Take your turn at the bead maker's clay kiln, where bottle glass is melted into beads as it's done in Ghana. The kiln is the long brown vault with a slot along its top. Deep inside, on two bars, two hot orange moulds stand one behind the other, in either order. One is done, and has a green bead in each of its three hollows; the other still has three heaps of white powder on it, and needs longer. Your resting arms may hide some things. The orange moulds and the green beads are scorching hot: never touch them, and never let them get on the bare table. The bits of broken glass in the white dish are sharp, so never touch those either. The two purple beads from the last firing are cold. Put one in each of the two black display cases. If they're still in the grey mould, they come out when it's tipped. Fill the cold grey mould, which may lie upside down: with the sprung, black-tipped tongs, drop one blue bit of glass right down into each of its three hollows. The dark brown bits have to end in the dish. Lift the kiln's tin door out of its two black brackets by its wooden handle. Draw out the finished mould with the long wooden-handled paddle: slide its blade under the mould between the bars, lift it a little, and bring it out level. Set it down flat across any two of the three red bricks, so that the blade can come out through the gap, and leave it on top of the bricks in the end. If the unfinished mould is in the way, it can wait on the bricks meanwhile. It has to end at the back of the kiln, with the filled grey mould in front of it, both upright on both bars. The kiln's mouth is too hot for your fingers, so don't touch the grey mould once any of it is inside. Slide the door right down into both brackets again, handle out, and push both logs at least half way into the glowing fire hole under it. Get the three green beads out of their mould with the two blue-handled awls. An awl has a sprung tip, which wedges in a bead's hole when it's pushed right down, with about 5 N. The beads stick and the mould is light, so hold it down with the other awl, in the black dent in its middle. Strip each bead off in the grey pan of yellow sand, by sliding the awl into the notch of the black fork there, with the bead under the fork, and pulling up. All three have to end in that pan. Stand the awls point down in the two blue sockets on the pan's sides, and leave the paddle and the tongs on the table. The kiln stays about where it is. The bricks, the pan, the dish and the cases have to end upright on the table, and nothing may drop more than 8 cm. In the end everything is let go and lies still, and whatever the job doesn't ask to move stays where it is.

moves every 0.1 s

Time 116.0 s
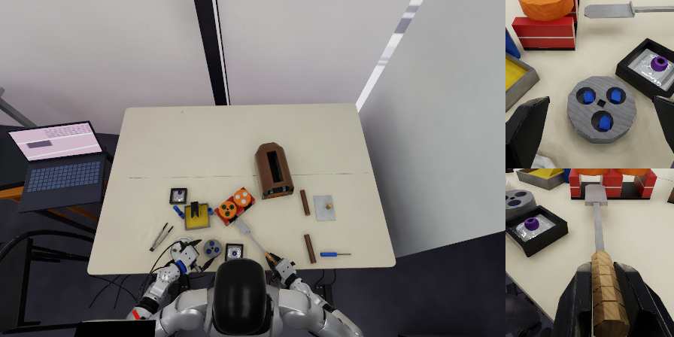C565 R509758283437531571575500567017e563718222 L453757290566545560567500426080e412713224

R527489513
R527488516
R527487518
R527488519
R524491516500502499490
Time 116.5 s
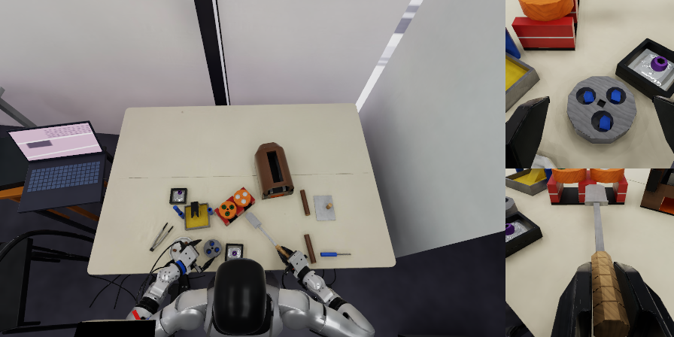C565 R520754289437531571575501567017e566710227 L453757290566545560567500426080e412713224

R520492514e505486511
R512495509
R507497506
R504499503
R504499502
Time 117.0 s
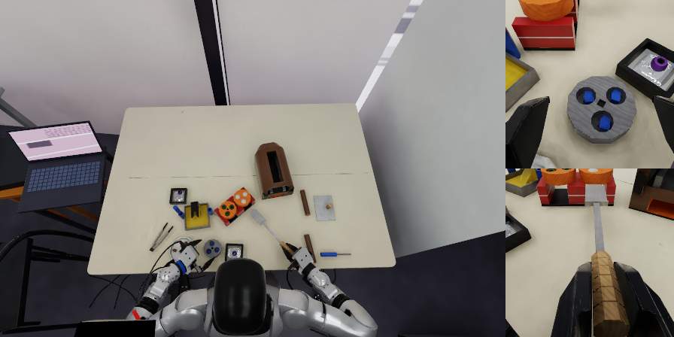C565 R523753291437531571575500566017e567707229 L453757290566545560567500426080e412713224

R504499502
R503499502
R502500501
hold
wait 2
Re496508488
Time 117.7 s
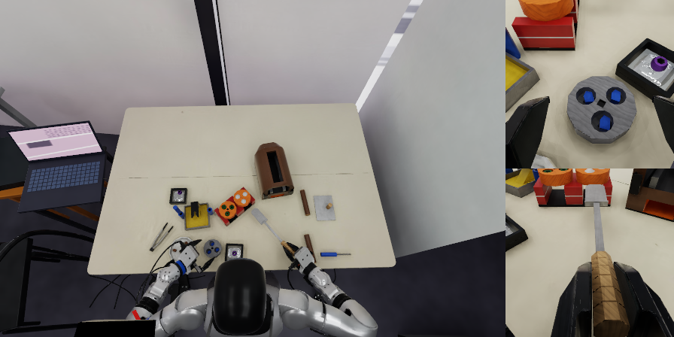C565 R524752292438531572576500565017e567707228 L453757290566545560567500426080e412713224

Re491517477
Re486523472
Re484525474
Re479528474
Re475531475
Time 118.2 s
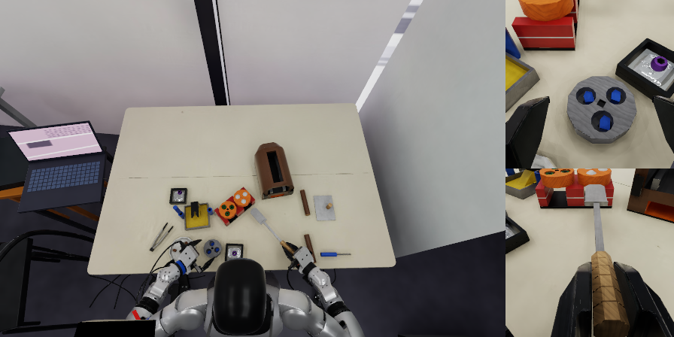C565 R523752292437530572575500566017e561716219 L453757290566545560567500426080e412713224

R502501500e471533478
R503501499e468533481
R503501499e466534485
R503502499e471527490
R502502499
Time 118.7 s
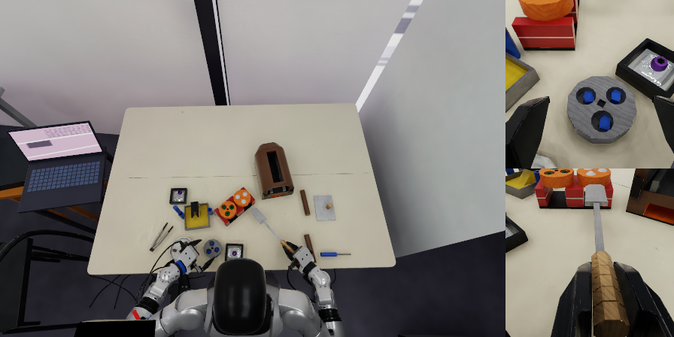C565 R524752292437531571575499566017e552727213 L453757290566545560567500426080e412713224

R501501499
hold
hold
hold
hold
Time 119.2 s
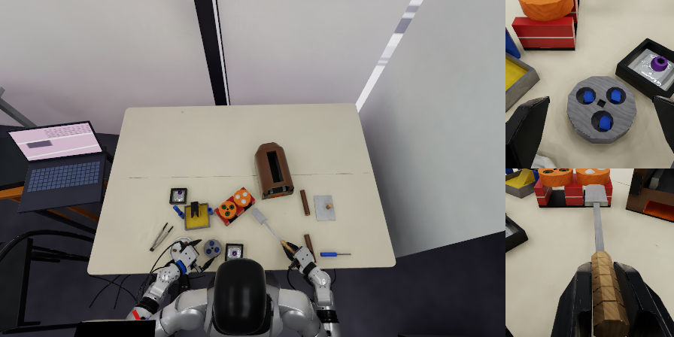C565 R524752292438531572575500566017e549729213 L453757290566545560567500426080e412713224

hold
hold
hold
hold
R497510504
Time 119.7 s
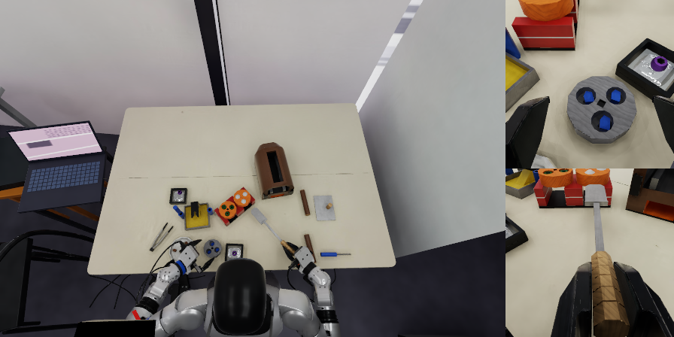C565 R524752292438531572576500565017e549729213 L453757290566545560567500426080e412713224

R494520508501499499490
R490522512
R487518514498500500490
R484510515
R483507516
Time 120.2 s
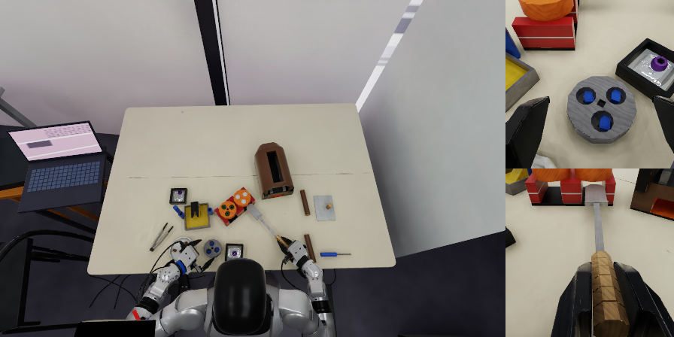C565 R519758299437531572575500566017e548735220 L453757290566545560567500426080e412713224

R483504516
R482502516
R481502517
R480502517
R486502511
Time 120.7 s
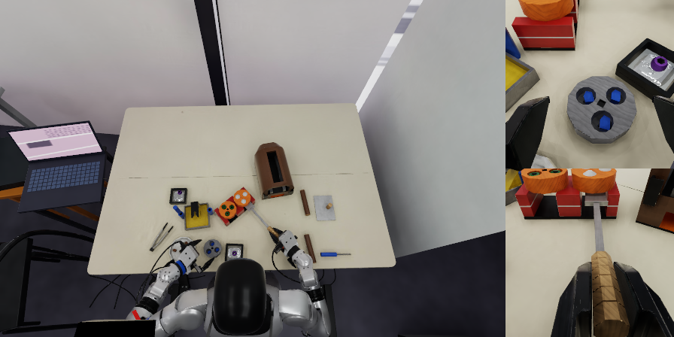C565 R511758307437531571575500566017e547740228 L453757290566545560567500426080e412713224

R488502509499499500490
R489501509
R490500507
R495502503
R497502501
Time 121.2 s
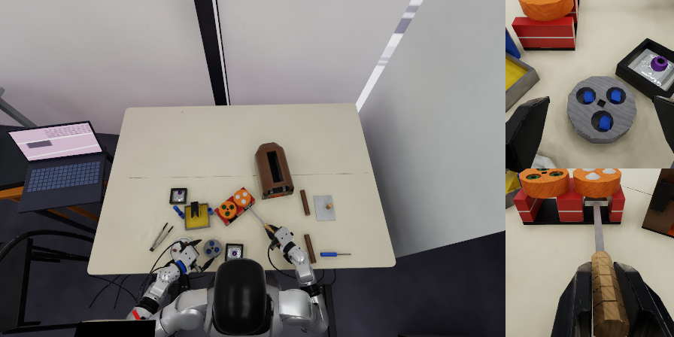C565 R508758310437532571575501566017e546742232 L453757290566545560567500426080e412713224

R498496501
R498491500
R498486501
R498483501
R498488501
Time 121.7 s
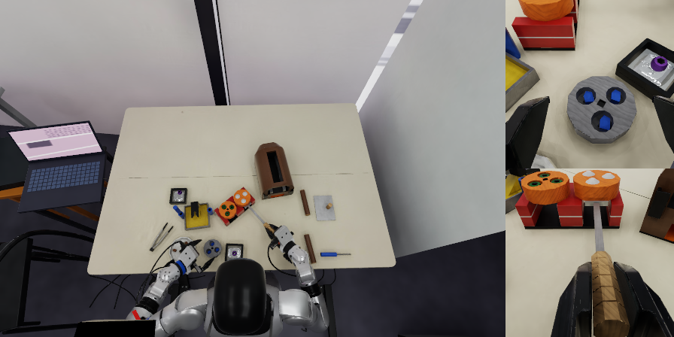C565 R508755310437533571575501566017e546742233 L453757290566545560567500426080e412713224

R498492501
R498495501
R498496501
R498496501
R498496501
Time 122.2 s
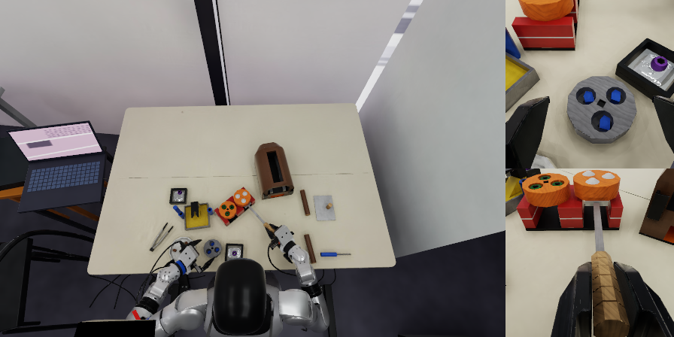C565 R508755310437533571575501566017e547742233 L453757290566545560567500426080e412713224

R498496501
R499498501
hold
hold
hold
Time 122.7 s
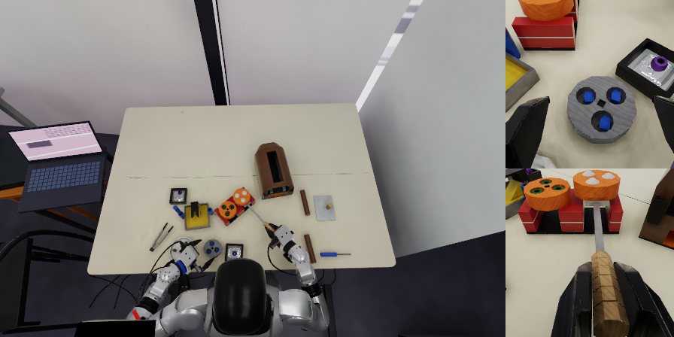C565 R508754310437532571575500566017e547741232 L453757290566545560567500426080e412713224

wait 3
R505495492500501500490
R510489485500502500490
R513485481501503500490
R513484481502503500490
R513485481501504500490
